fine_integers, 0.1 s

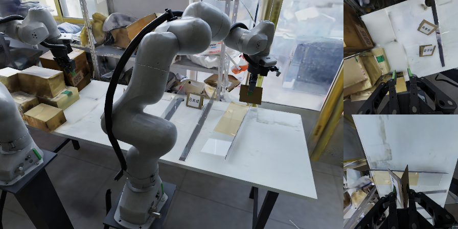R 599 -651 206, 0 1 -100, -100 1 0, 33. L 420 307 263, 21 -3 -98, -18 -98 0, 40. Camera -494 -577 775, 78 25 -57, 31 -95 0
59905,-65132,20603,-22063,22338,122,3279,42038,30740,26269,30972,-2782,3313,4027

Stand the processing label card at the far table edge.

60906,-59979,20505,-25321,18614,-12,21,42038,30725,26268,30970,-2782,3313,4052
